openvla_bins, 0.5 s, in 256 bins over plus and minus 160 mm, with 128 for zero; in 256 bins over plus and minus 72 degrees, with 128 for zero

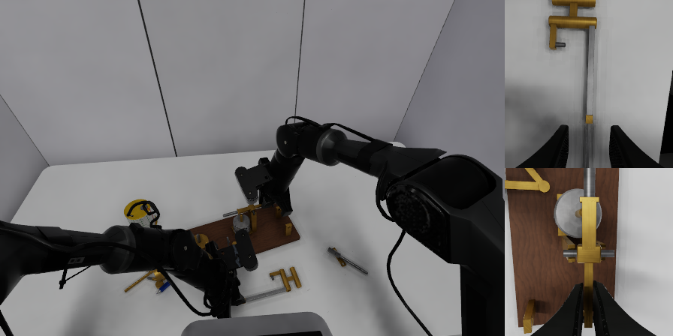R 30 81 688, -23 61 76, -33 -78 53, 6. L -32 248 581, 42 59 69, 26 65 -71, 29. Camera 635, -1 -73 -69

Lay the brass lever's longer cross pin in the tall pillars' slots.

129 129 128 128 128 128 0 128 128 128 128 128 128 73
